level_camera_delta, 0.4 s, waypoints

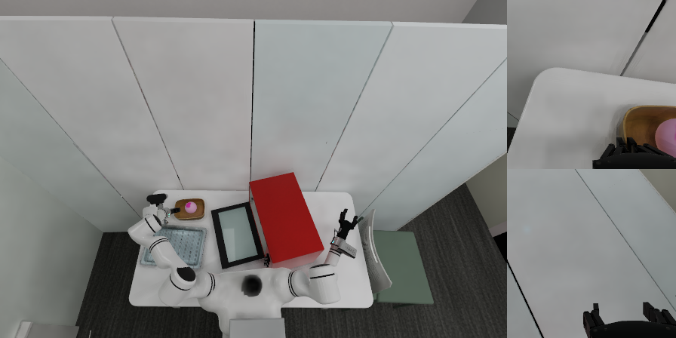R 521 1280 529, 46 -21 86, 80 51 -31, 62. L -420 1406 605, 6 86 51, 99 -12 9, 3. Camera 1445, 1 85 53, 100 -2 0

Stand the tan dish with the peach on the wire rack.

L495473486500501500497
